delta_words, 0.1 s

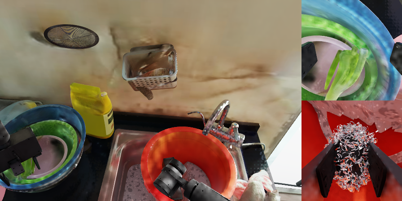R 114 941 455, 1 97 24, 16 24 -96, 31. L -391 685 371, -2 100 0, -77 -1 -63, 86. Camera 1014, 3 68 73, 100 -4 0

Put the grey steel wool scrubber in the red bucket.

R down 5 tipaway 0 open 29
